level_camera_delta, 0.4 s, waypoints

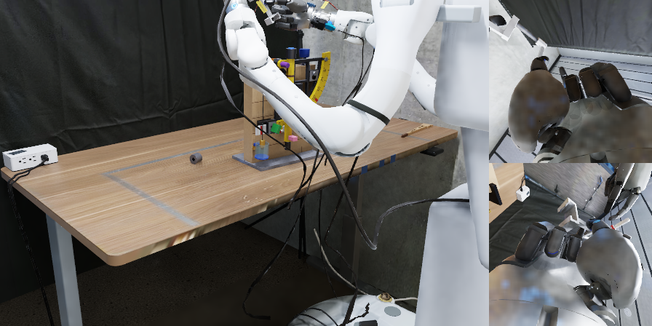R 53 17 1450, -76 5 -65, 64 -16 -75, 8, tips -74 -154 219, -73 -168 220, -38 -138 130, -17 -140 127, 0 -149 119. L -22 -55 1383, -9 11 99, -50 -86 5, 30, tips -56 151 219, -57 192 220, -22 149 125, -2 151 121, 15 158 110. Camera 496, 0 32 95, 100 0 0

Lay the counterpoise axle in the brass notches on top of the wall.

R500500500500500500492t500501500i500499500 L511504511507500502499t500500500i500501500l500500500
